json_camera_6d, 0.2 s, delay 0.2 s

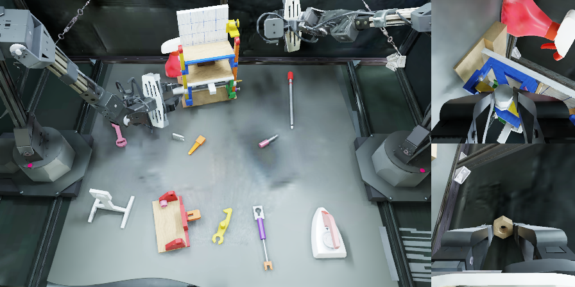R 169 -369 1003, -54 -28 79, -12 -91 -40, 24. L -107 -157 963, 56 -45 70, -12 -88 -47, 19. Camera 810, -1 -54 -84
{"right": {"position": [0.169, -0.369, 1.003], "rotation": [-0.832, 0.312, -0.458, -0.119, -0.908, -0.403], "gripper": 0.024}, "left": {"position": [-0.107, -0.157, 0.963], "rotation": [-0.818, -0.178, 0.547, -0.120, -0.877, -0.465], "gripper": 0.019}}

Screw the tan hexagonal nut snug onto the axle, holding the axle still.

{"right": {"position": [0.145, -0.333, 0.990], "rotation": [-0.519, 0.684, -0.512, -0.252, -0.695, -0.673], "gripper": 0.000}, "left": {"position": [-0.107, -0.157, 0.963], "rotation": [-0.818, -0.177, 0.547, -0.121, -0.877, -0.465], "gripper": 0.000}}
